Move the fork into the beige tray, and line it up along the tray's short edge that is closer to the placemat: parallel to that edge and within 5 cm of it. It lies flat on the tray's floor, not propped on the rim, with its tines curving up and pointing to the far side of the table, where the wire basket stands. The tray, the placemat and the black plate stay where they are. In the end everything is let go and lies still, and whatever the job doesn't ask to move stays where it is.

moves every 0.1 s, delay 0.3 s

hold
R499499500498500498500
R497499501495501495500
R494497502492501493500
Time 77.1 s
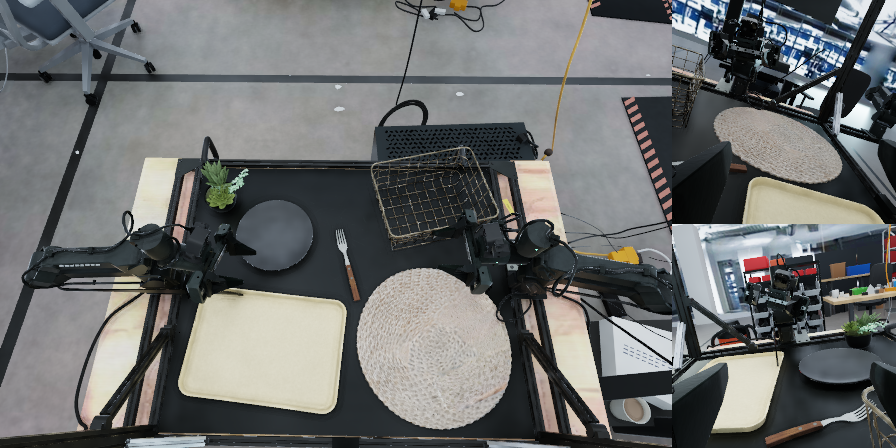C565 R549706329400492500499514599080 L448708320598497483483463409080

R492497502490501491500
R491497502488502489500
R489497502486503487500
R486498503485504485500
R484500503484504483500
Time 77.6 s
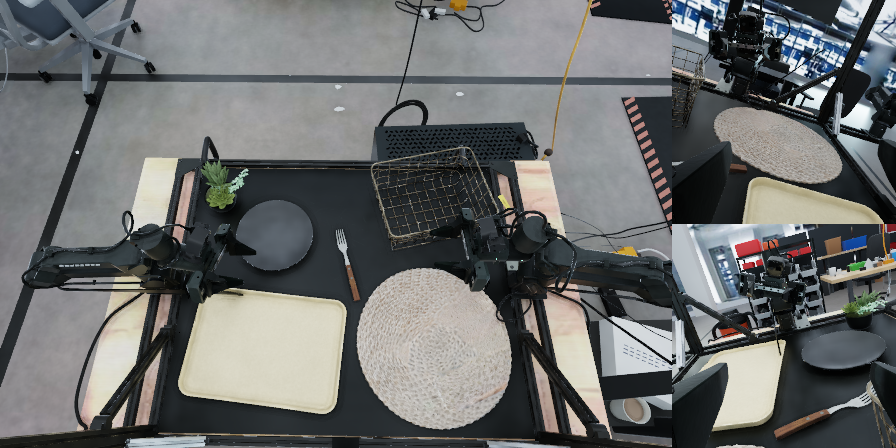C565 R546705330400505502503528596080 L448708320598496483483463409080

R482502503484506482500
R480503502484507481500
R478506501485508480500
R476507501486510480500
R475510499487511479500
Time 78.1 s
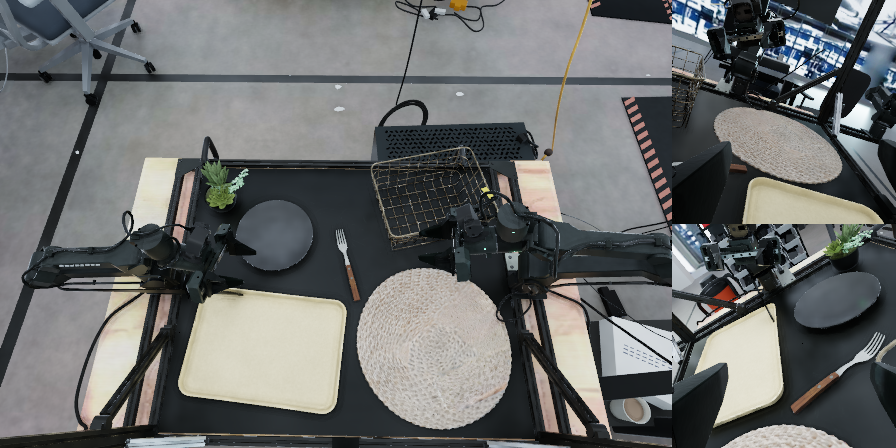C565 R538705332406535505523550583080 L448708320598496483483463409080

R475514499488512479500
R475516498490513479500
R475519497491513479500
R476522496493514480500
R477524495496514480500
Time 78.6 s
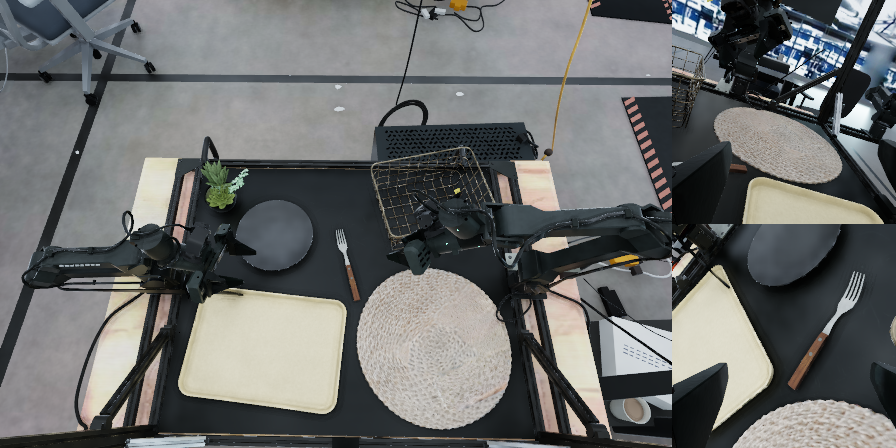C565 R526712332425565509554554565080 L448708320598496483483463409080

R479525494498514481500
R481527494500513482500
R484528494501513484500
R486528493503512485500
R488527493504511486500
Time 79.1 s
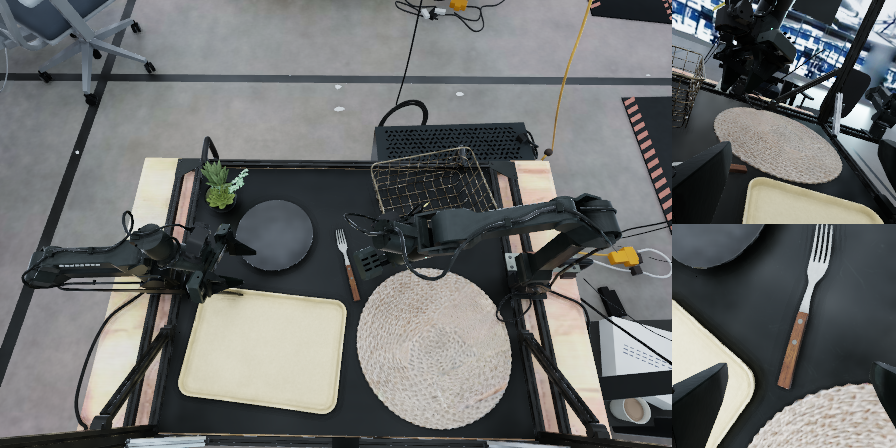C565 R515724330455588516583535544080 L448708320598496483483463409080

R490526494504510488500
R493524494504509490500
R495522495504507491500
R496518496504506492500
R497515496504505494500
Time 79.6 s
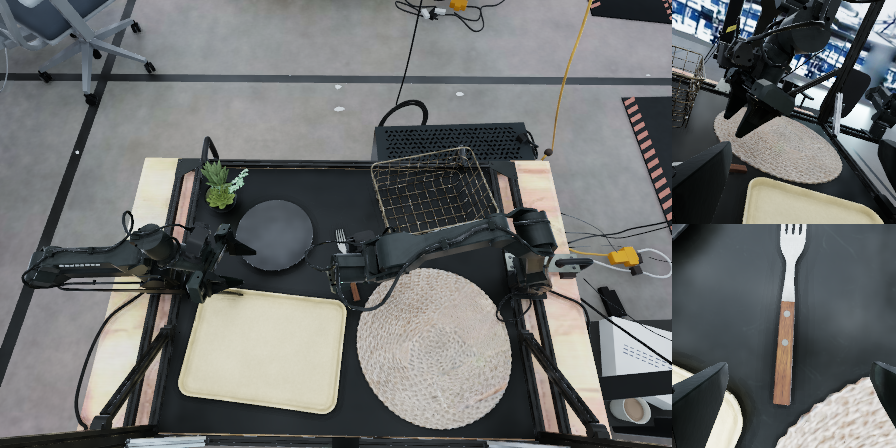C565 R508739326483594528596510526080 L448708320598496483483463409080

R498511497503503496500
R499506499502502498500
R500503499
R500500500
hold
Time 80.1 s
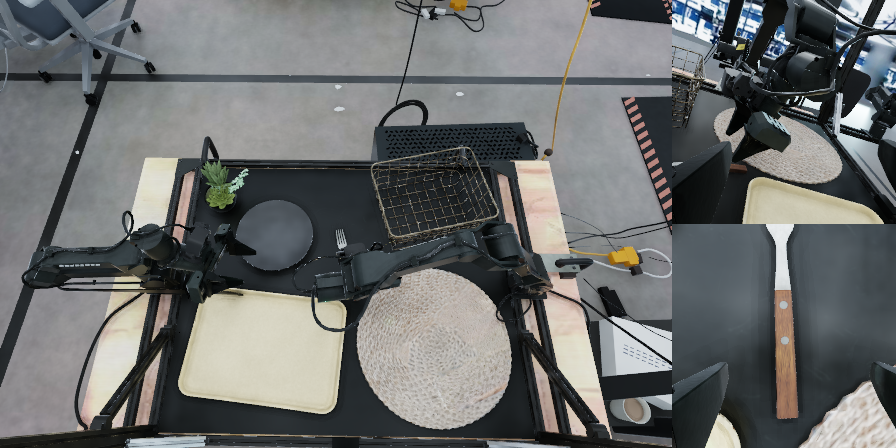C565 R507746325494594534598499519080 L448708320598496483483463409080

hold
hold
R496501507493499498460
R493503514487498497460
R492508516484498496473
R493512512485498496492
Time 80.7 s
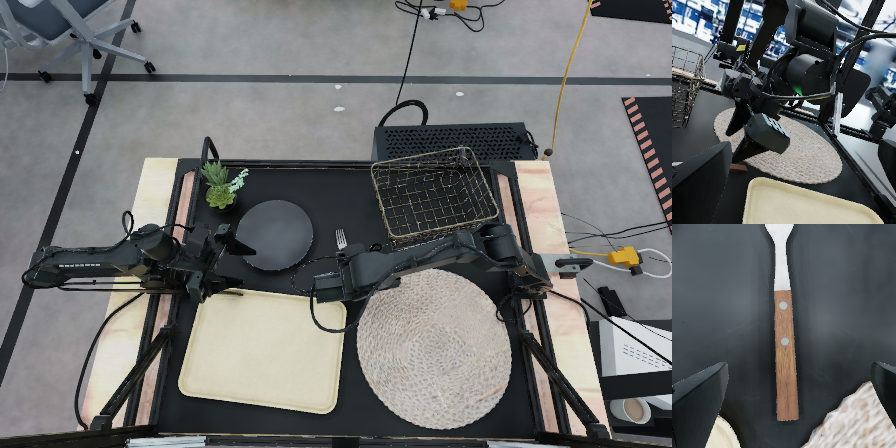C565 R506746326495594532598499519067 L448708320598496483483463409080

R496509506490498497500
R499508503492498498500
R499509500492498499500
R499511501491499498500
R499509501493499498500
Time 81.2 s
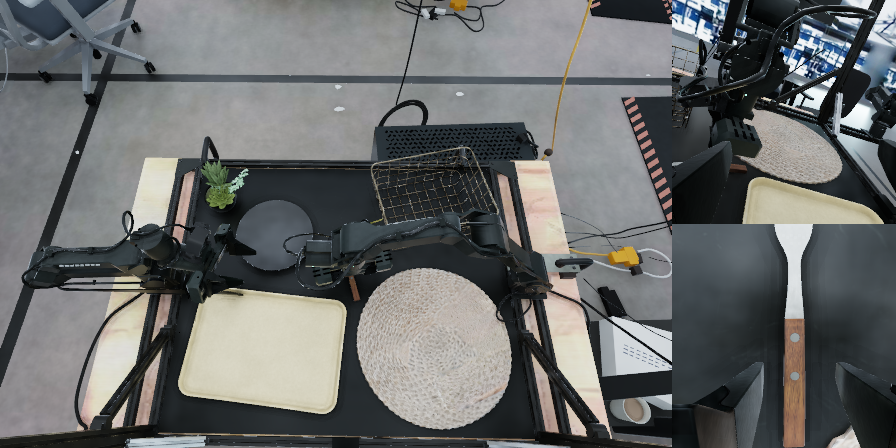C565 R504750331499599512598498522040 L448708320598496483483463409080

R500505501496500499500
R500504499
R500505500
R500505500
R500505499
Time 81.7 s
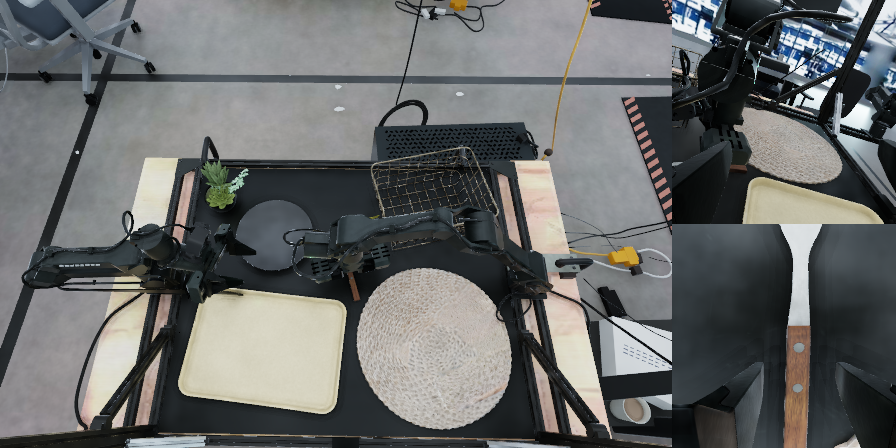C565 R504754332501600501597499523040 L448708320598496483483463409080

R501506499
R500505500
R501503500
hold
hold
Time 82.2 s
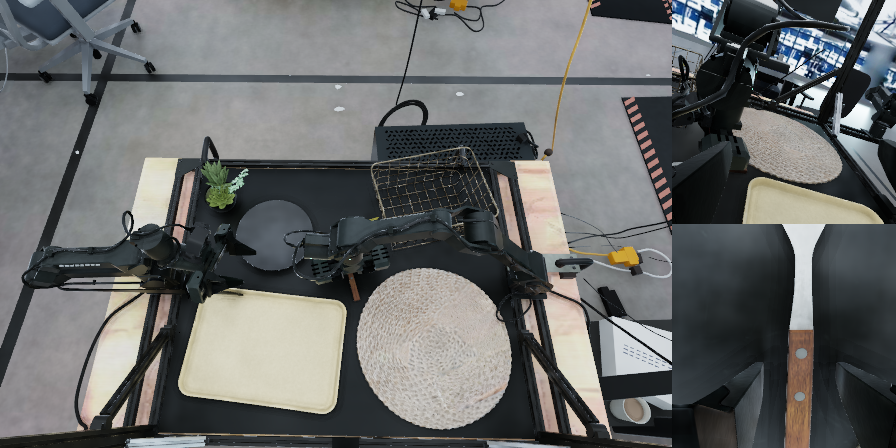C565 R504756332501600501597499523040 L448708320598496483483463409080

hold
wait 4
R499500500500500500460
R500500500500500500460
R500500500500500500473
R500501500500500500487
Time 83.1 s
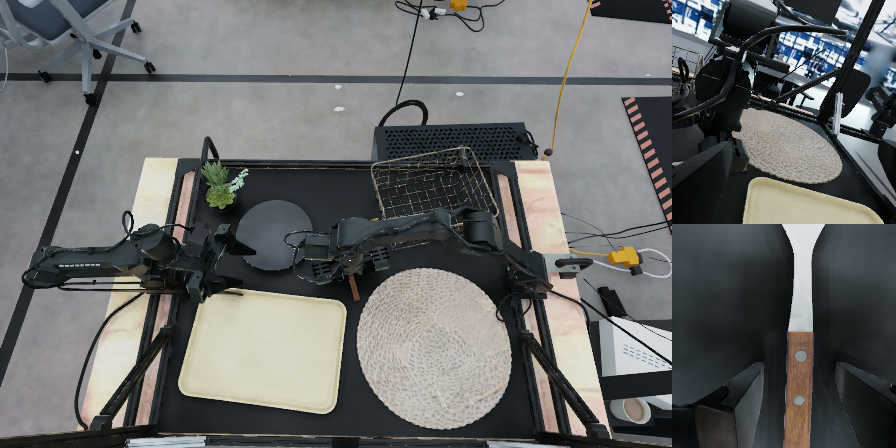C565 R504757332501600501597499523027 L448708320598496483483463409080

R499500500500500500487
R500500501500500500487
R500491500
R501482500
R497467495
R497457491
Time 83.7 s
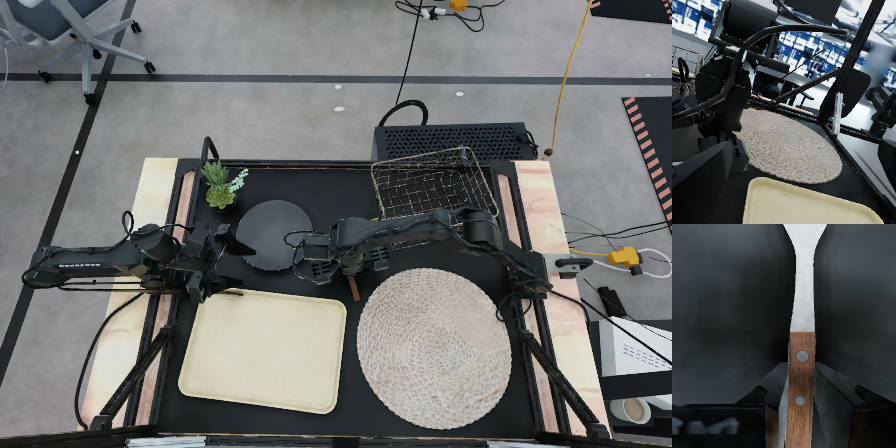C565 R503756332501600501597499523013 L448708320598496483483463409080

R498472492
R500490498
hold
hold
hold
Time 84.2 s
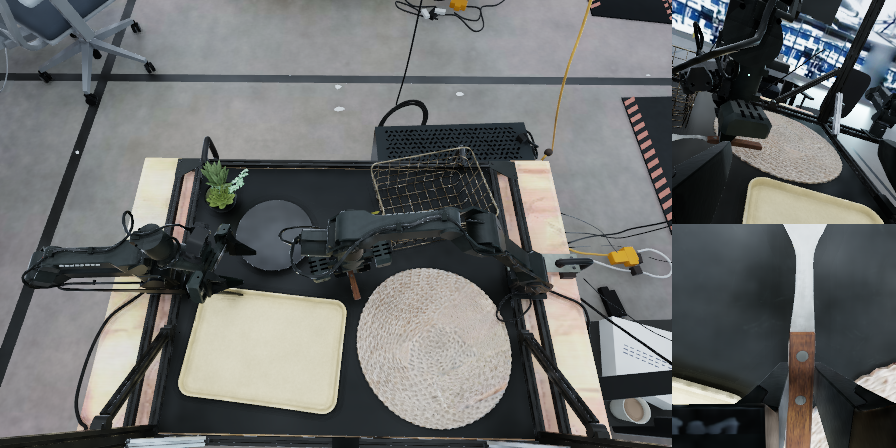C565 R503743329501600501597499523013 L448708320598496483483463409080

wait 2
R498500497
R493501488501502502490
R487503476503505504490
R482504464503508506490
R479505455503510508490
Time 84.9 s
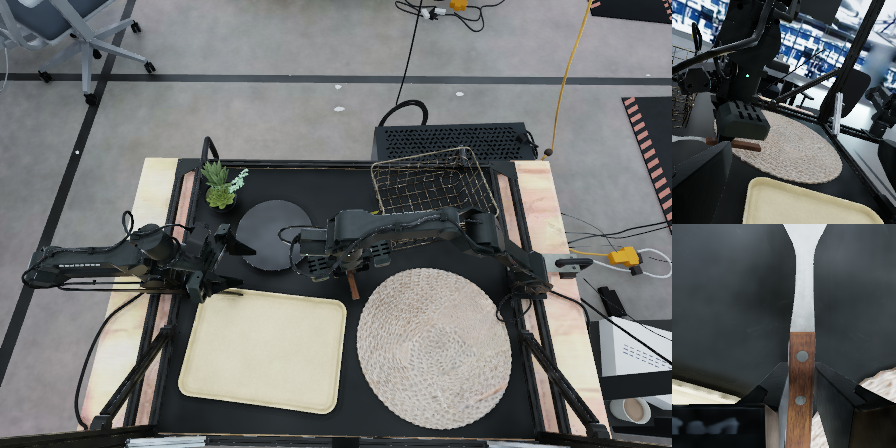C565 R502743328500600501597500522013 L448708320598496483483463409080

R478505448502511510490
R480504441500512511490
R483504437499512511490
R487504439498512510490
R491502443497510510490
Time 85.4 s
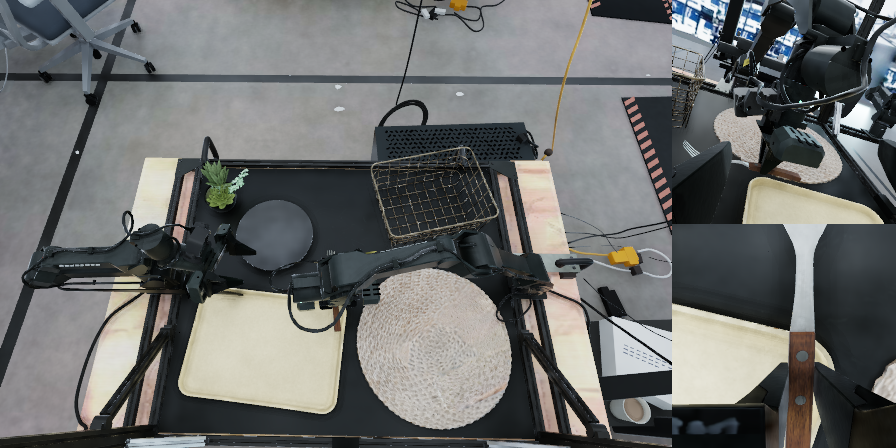C565 R491745305486599507599513506013 L448708320598496483483463409080

R495502450496509509490
R497501462497507507490
R498501477498504504490
R499500491
hold
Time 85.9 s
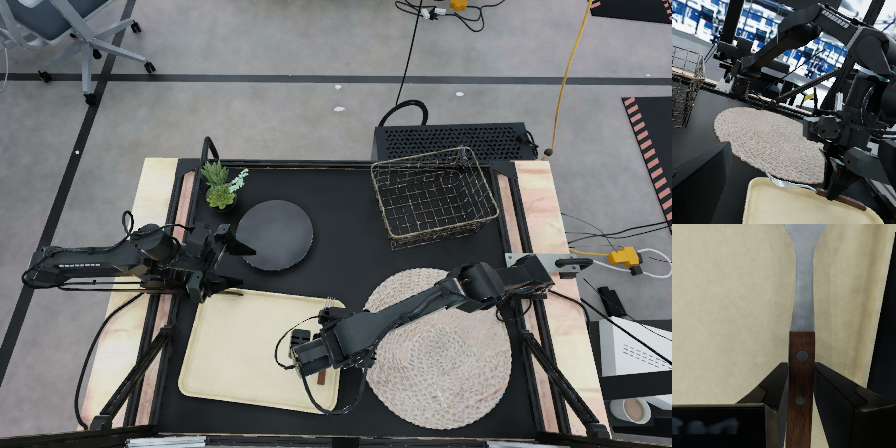C565 R487746280473596507595528490013 L448708320598496483483463409080

hold
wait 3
R504506499500500498490
R507510498500499497490
R506511499500499497490
R504509498500499497490
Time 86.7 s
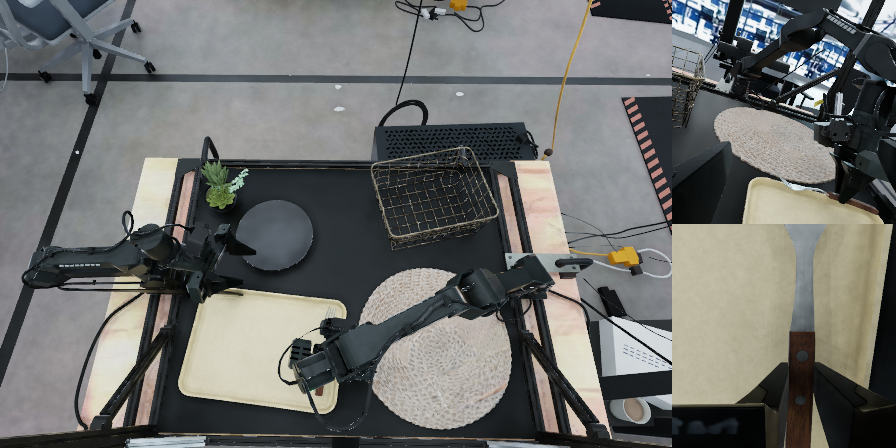C565 R487747276471596506595530487013 L448708320598496483483463409080

R501507499
R500508500
R501507500499499499490
R501506500
R501505500
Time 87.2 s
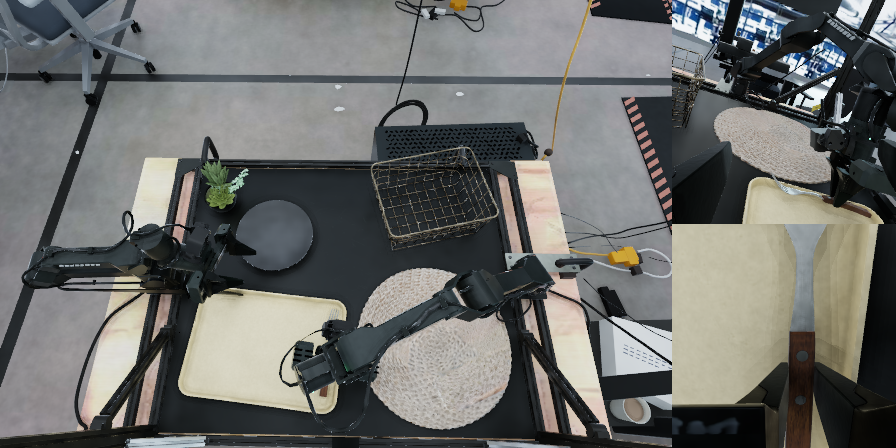C565 R488751275475597506596526488013 L448708320598496483483463409080

R500505500
R500505500
R500502499
hold
hold
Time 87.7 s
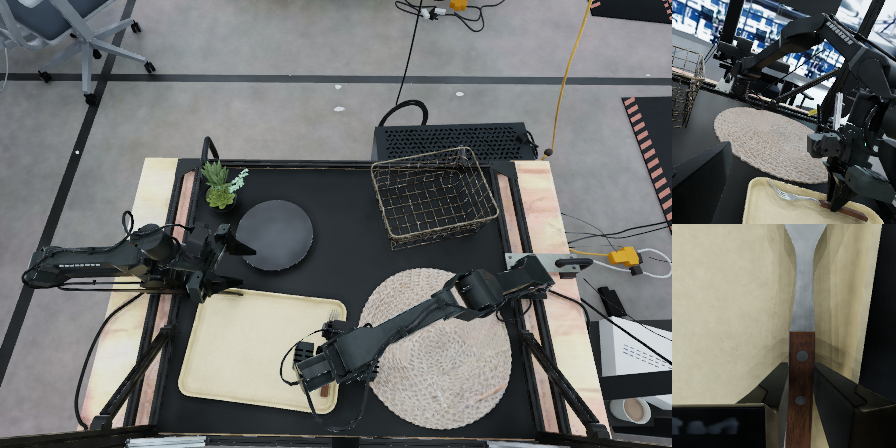C565 R489754275475597505596525488013 L448708320598496483483463409080

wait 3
R500501500500500499515
R500500500500500499515
R500500501501500500512
hold
hold
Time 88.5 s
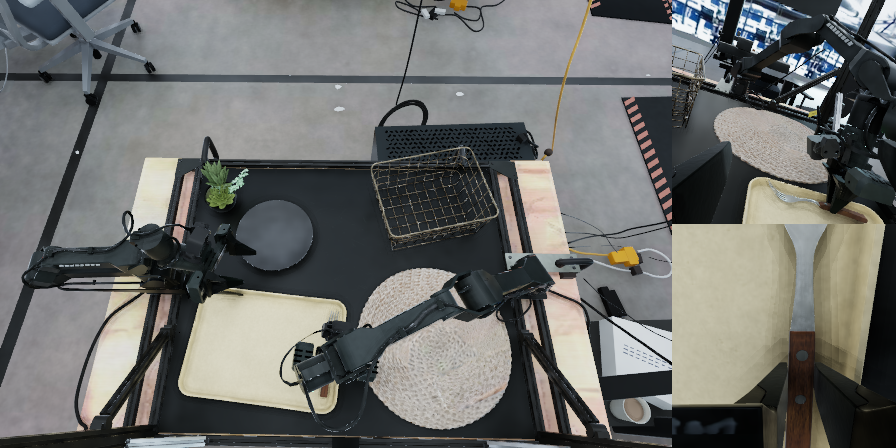C565 R489754275476597505596524488024 L448708320598496483483463409080

hold
hold
R501490500
R501481500
R506467502500500499540
R511457505500499500540
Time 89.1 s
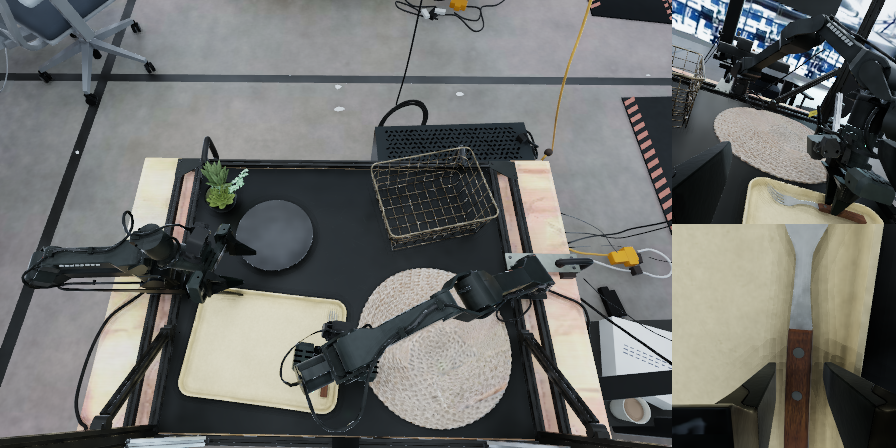C565 R489753275476597505596525489026 L448708320598496483483463409080

R520457509500499500540
R526462511500500500521
R517479508500500500509
R506494503
hold
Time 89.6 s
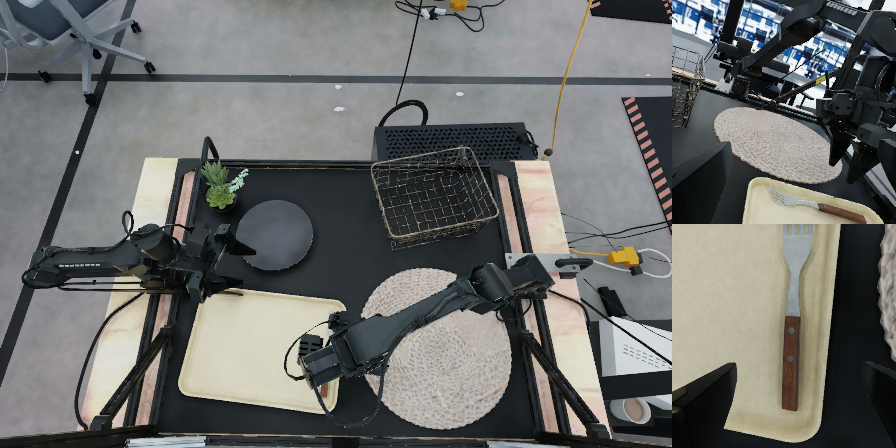C565 R496734278476597505596524490077 L448708320598496483483463409080

hold
hold
hold
hold
hold
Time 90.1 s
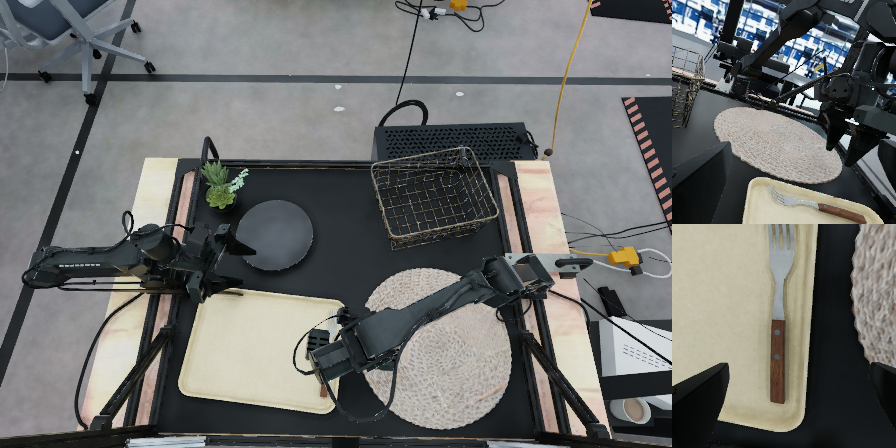C565 R498733279476597505597524490078 L448708320598496483483463409080

hold
hold
hold
hold
hold
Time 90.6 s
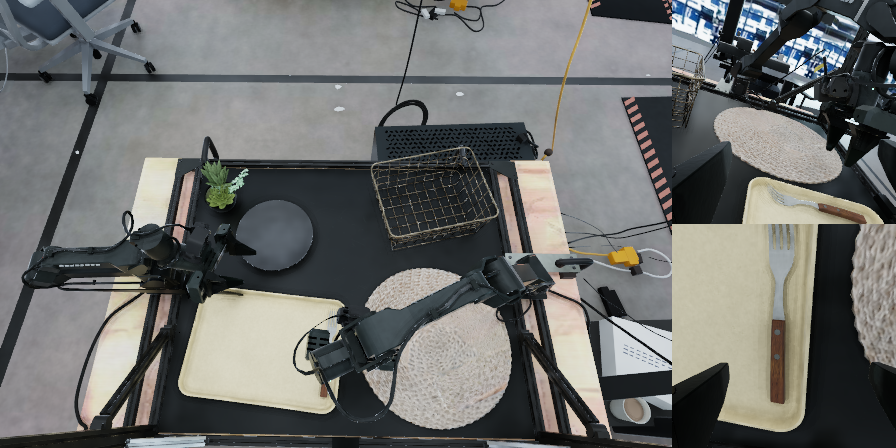C565 R498733279476597505597524490078 L448708320598496483483463409080

hold
hold
hold
hold
hold
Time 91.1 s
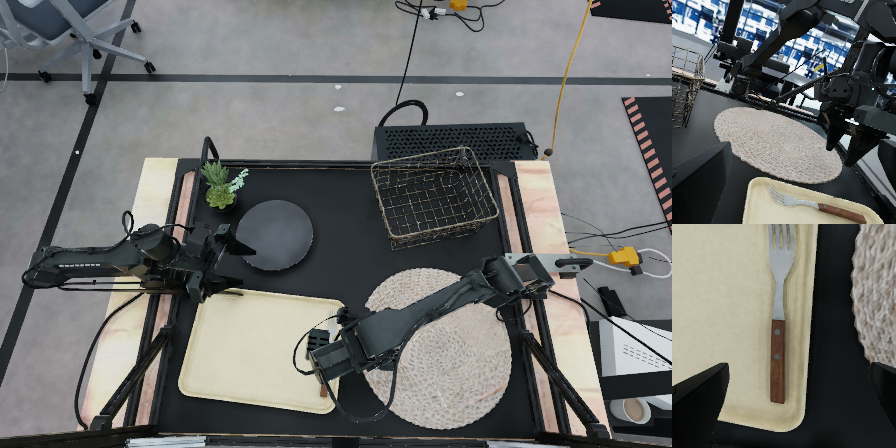C565 R497733279476597505596524490078 L448708320598496483483463409080

done
